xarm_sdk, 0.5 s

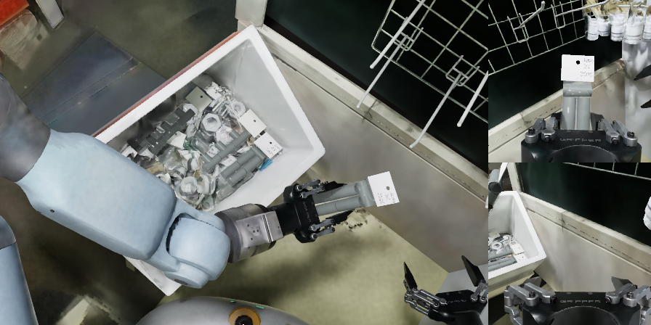R 303 -316 576, 78 25 -57, 29 -96 -2, 104. L 366 -139 658, 48 -73 -49, -88 -44 -19, 42. Camera 164 -2 1520, 26 5 -96, 18 -98 0
right.set_servo_cartesian([303.3, -316.3, 575.7, -177.5, -55.0, 14.8])
right.set_gripper_position(850)
left.set_servo_cartesian([366.1, -139.0, 657.6, -158.8, -58.6, -81.4])
left.set_gripper_position(346)

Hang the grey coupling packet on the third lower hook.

left.set_servo_cartesian([340.5, -211.6, 704.7, -151.6, -64.3, -87.7])
left.set_gripper_position(0)
